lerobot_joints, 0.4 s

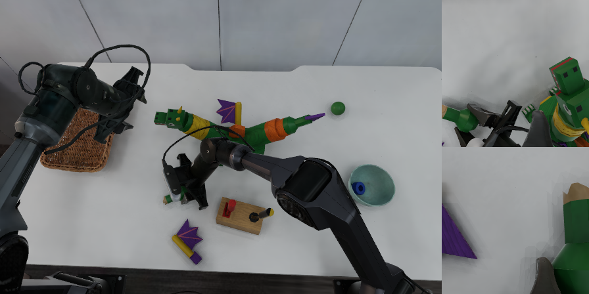R joints 48 139 -97 37 45 -93, 262 134 23, -21 47 -86, 90 43 1, 44. L joints -13 89 -81 -3 62 -71, 368 213 283, 36 -13 -92, 79 -48 38, 56. Camera -3 -1 855, 44 3 -90, 1 -100 -3
{"right_j1.pos": 47.6, "right_j2.pos": 138.9, "right_j3.pos": -97.4, "right_j4.pos": 36.7, "right_j5.pos": 45.5, "right_j6.pos": -92.7, "right_grip.pos": 45, "left_j1.pos": -12.7, "left_j2.pos": 89.2, "left_j3.pos": -80.9, "left_j4.pos": -2.9, "left_j5.pos": 62.3, "left_j6.pos": -71.5, "left_grip.pos": 57}

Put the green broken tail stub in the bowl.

{"right_j1.pos": 47.0, "right_j2.pos": 128.3, "right_j3.pos": -91.3, "right_j4.pos": 33.3, "right_j5.pos": 48.6, "right_j6.pos": -85.7, "right_grip.pos": 0, "left_j1.pos": -12.7, "left_j2.pos": 89.2, "left_j3.pos": -80.9, "left_j4.pos": -2.9, "left_j5.pos": 62.3, "left_j6.pos": -71.5, "left_grip.pos": 57}
